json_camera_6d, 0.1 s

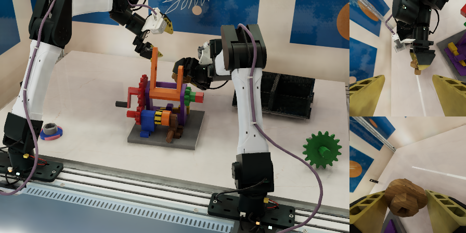R 28 -138 1515, -66 -1 75, 69 39 61, 64. L -32 -235 1452, 80 49 35, -35 86 -38, 88. Camera 756, 0 -85 -52
{"right": {"position": [0.028, -0.138, 1.515], "rotation": [0.299, -0.921, 0.249, 0.692, 0.389, 0.608], "gripper": 0.064}, "left": {"position": [-0.032, -0.235, 1.452], "rotation": [0.487, -0.181, -0.855, -0.351, 0.856, -0.381], "gripper": 0.088}}

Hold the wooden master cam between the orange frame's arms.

{"right": {"position": [0.027, -0.158, 1.498], "rotation": [0.323, -0.909, 0.262, 0.673, 0.416, 0.612], "gripper": 0.023}, "left": {"position": [-0.029, -0.229, 1.458], "rotation": [0.454, -0.108, -0.885, -0.315, 0.909, -0.273], "gripper": 0.088}}
